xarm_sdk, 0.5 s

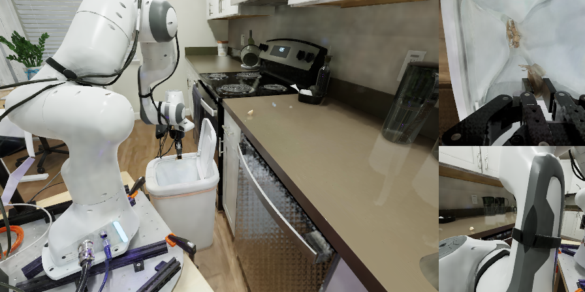R 411 377 -241, -2 1 -100, 43 90 0, 18. Camera -23 -494 352, 55 68 -49, 78 -63 0
arm.set_servo_cartesian([411.0, 376.7, -241.3, 179.8, -1.3, 154.7])
arm.set_gripper_position(174)

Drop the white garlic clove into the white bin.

arm.set_servo_cartesian([422.7, 386.0, -256.9, 180.0, 0.3, 154.7])
arm.set_gripper_position(0)
